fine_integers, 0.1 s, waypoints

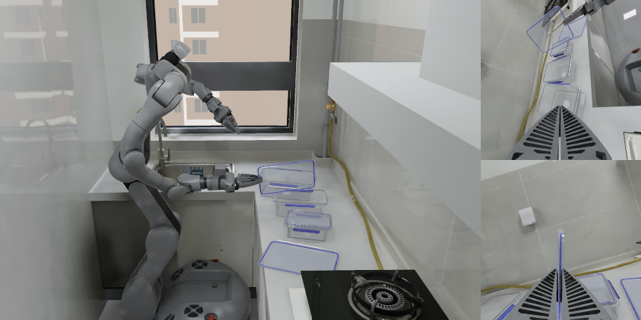R 375 -106 236, 100 0 6, 2 -95 -31, 5. L 281 341 330, 62 -49 -61, -73 -7 -69, 0. Base. Camera 259 -1878 978, 2 94 -34, 100 -2 0
37479,-10608,23613,-19878,3131,-21106,519,28108,34082,32993,-17571,20219,-12900,0,0,0,0

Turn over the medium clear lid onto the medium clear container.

39266,-6510,21582,-18055,6318,-18863,0,28120,34079,33043,-17473,20169,-12817,0,0,0,0
